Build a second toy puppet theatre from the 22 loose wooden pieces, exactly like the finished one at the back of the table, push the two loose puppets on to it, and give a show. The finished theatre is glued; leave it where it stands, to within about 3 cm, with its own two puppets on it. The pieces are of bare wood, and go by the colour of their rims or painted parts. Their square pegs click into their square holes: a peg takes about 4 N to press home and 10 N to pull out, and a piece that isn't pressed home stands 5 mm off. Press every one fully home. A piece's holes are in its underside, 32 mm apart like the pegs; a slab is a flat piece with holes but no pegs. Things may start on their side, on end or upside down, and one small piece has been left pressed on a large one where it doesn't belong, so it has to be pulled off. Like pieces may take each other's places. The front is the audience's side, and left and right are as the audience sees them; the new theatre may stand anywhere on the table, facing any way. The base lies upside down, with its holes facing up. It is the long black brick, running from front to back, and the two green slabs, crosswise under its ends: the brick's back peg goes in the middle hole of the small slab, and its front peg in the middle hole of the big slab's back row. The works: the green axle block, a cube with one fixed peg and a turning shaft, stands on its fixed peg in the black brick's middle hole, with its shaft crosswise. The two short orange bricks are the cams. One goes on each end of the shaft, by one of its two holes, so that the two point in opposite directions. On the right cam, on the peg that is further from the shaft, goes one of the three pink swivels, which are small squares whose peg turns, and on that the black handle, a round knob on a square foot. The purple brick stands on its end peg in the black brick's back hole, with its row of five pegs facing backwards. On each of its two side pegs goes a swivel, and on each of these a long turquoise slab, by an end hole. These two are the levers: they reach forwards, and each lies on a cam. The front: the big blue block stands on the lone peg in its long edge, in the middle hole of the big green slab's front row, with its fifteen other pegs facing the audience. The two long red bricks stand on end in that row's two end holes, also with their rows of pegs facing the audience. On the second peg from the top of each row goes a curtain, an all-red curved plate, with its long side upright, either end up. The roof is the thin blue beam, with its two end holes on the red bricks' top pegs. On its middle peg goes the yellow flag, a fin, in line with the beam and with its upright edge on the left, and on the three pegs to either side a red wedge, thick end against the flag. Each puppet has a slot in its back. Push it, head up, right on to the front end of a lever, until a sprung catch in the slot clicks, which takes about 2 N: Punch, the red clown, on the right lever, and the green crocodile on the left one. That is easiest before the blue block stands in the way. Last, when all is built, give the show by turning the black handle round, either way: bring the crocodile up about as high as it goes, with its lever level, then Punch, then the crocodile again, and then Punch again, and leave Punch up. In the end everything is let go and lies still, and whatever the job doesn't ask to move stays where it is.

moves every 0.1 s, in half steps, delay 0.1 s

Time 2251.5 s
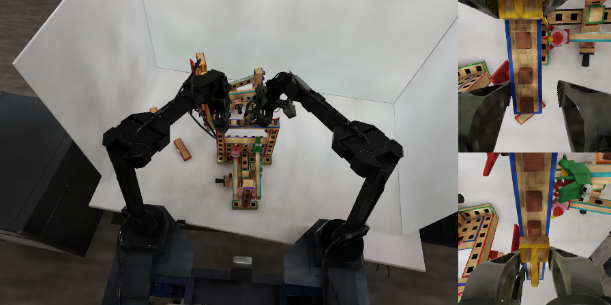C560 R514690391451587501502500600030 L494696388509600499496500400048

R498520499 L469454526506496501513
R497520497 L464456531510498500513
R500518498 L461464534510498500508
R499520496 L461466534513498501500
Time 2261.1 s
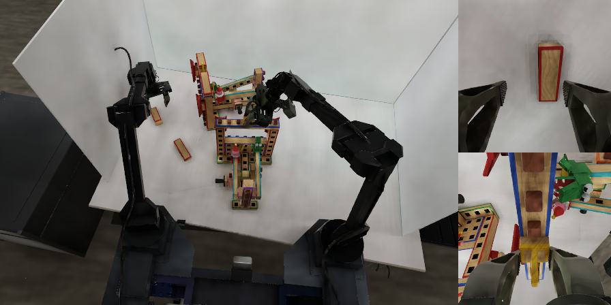C560 R514690391451587501503500600030 L423734439503600498408502460061

R500518498 L447494508507492503500
R499518496 L444496507505490503500
R499518496 L446496504505490503500
R499518496 L444496505505490503500
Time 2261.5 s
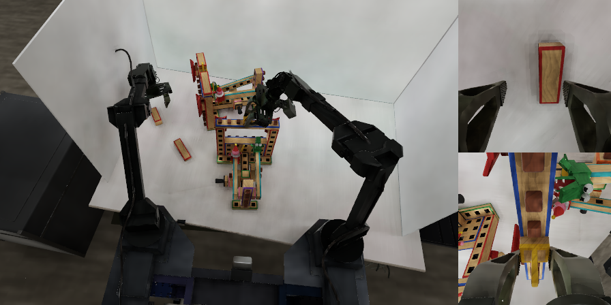C560 R514690391451587501503501600030 L423735439503600498408502461061

R499518496 L444494505505490503500
R499518496 L446496504505490503500
R499520496 L448498504505490503500
R499518494 L444496505505490503500
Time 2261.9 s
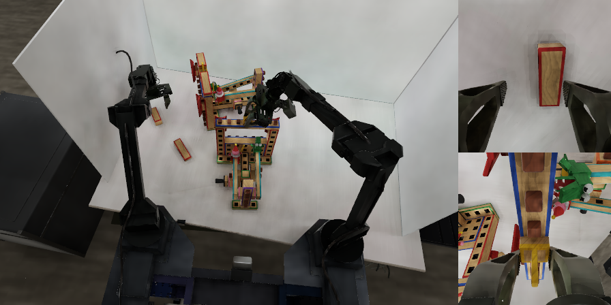C560 R514690391451587501503501600030 L423737439503600498408502461061

R499518496 L448496504505492503500
R499518496 L447498500503490503500
R499518496 L447498500503490503500
R499516496 L445496503505490503500
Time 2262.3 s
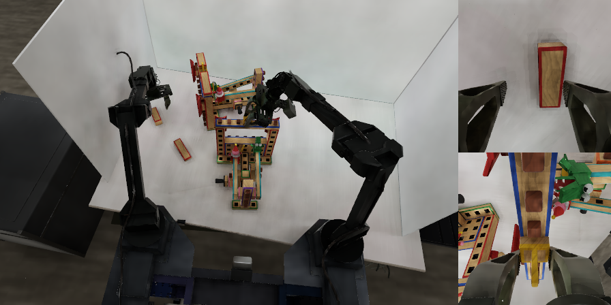C560 R514690391451587501503501600030 L422739440503600498408502461061

R500518498 L445490503505490503500
R501518496 L447490500502490501500
R499518496 L444490499502490501500
R499518496 L445488501505490503500
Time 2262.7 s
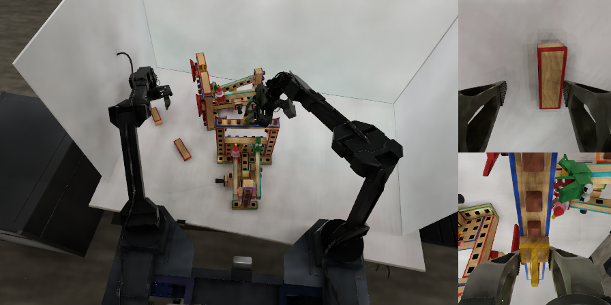C560 R514690391451587501503501600030 L422739439503600498408502461061

R500518498 L449488502505490503500
R499520496 L445486503505490503500
R499518496 L447484502505490503500
R501518498 L447484502503490503500
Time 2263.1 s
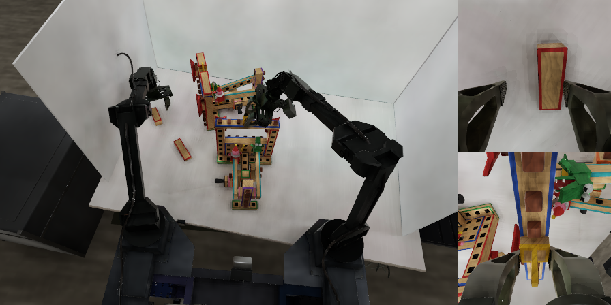C560 R514690391451587501503501600030 L422740439503600498408502462061

R501518496 L447484502505490503500
R501518496 L447484502505490503500
R499518496 L448484504505490503500
R499518496 L447484502503490503500
R499518496 L447484502505490503500
R499518496 L449484504505490503500
R501518498 L451486503504490501500
R497518497 L445484503505490503500
R501518496 L448482504505490503500
R500516498 L448484504505490503500
R499520496 L449482504505490503500
R499518496 L447482502505490503500
R499516496 L448482504505490503500
R499518496 L449482504505490503500
R499518496 L449482504505490503500
R499520496 L448482504505490503500
R499518496 L439484504505488503500
R500518498 L428486500505486505500
R499518496 L424488499505486505500
R500518498 L418488501505484505500
R499516496 L411490496503484505500
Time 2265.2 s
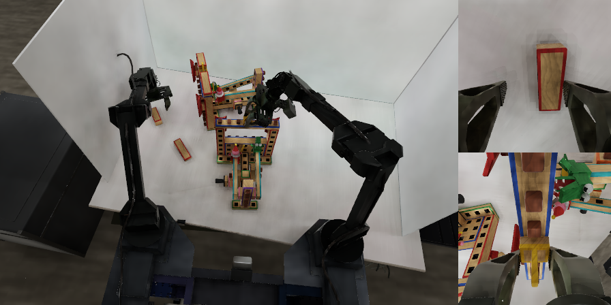C560 R514690391451587501503501600030 L422740439503600498408502462061

R497518497 L407490497506482507500
R499518496 L407490499506482507500
R499518496 L409494497505482505500
R500518498 L409496497505482505500
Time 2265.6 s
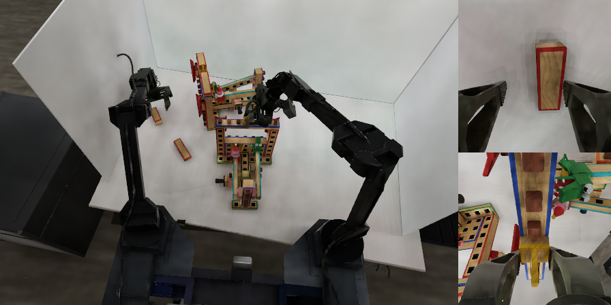C560 R514690391451587501503501600030 L422741440502600499408502462061

R501518498 L410502494503482503500
R499516496 L410502494503482503500
R500516498 L408502495503482503500
R499518496 L411496496505482505500
